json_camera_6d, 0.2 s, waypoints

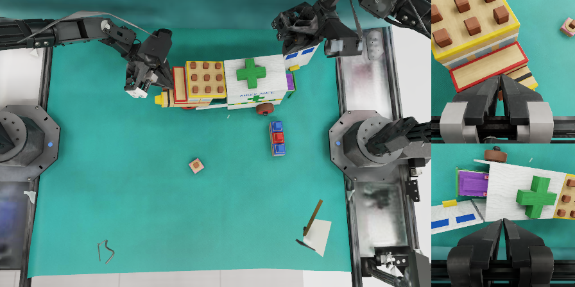R 169 -218 682, -32 37 87, -90 17 -40, 0. L -118 -150 748, 56 41 72, -33 91 -27, 0. Camera 826, 5 -18 -98
{"right": {"position": [0.169, -0.218, 0.682], "rotation": [0.294, 0.913, -0.282, -0.902, 0.167, -0.399], "gripper": 0.000}, "left": {"position": [-0.118, -0.150, 0.748], "rotation": [0.762, 0.089, -0.641, -0.329, 0.906, -0.266], "gripper": 0.000}}

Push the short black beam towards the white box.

{"right": {"position": [0.169, -0.218, 0.682], "rotation": [0.294, 0.913, -0.283, -0.902, 0.167, -0.399], "gripper": 0.000}, "left": {"position": [-0.095, -0.155, 0.748], "rotation": [0.762, 0.087, -0.641, -0.323, 0.910, -0.261], "gripper": 0.000}}
